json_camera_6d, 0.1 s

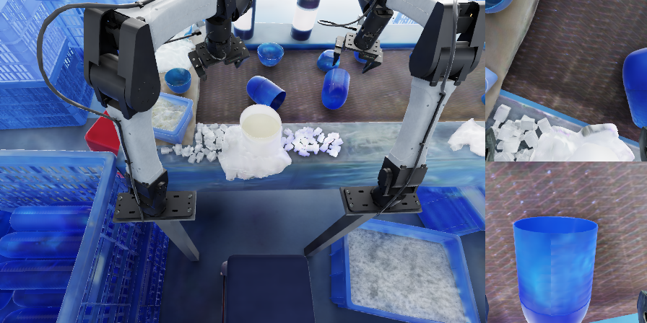R 351 -317 839, -7 40 91, 96 27 -4, 98. L -64 -256 712, -7 26 96, 89 -41 18, 98. Camera 665, 3 -50 -87
{"right": {"position": [0.351, -0.317, 0.839], "rotation": [0.263, -0.877, 0.402, 0.962, 0.269, -0.042], "gripper": 0.098}, "left": {"position": [-0.064, -0.256, 0.712], "rotation": [-0.444, -0.873, 0.201, 0.893, -0.414, 0.176], "gripper": 0.098}}

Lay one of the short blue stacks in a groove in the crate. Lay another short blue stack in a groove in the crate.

{"right": {"position": [0.344, -0.318, 0.848], "rotation": [0.297, -0.852, 0.431, 0.952, 0.301, -0.061], "gripper": 0.098}, "left": {"position": [-0.027, -0.262, 0.735], "rotation": [-0.549, -0.815, 0.185, 0.833, -0.516, 0.198], "gripper": 0.098}}
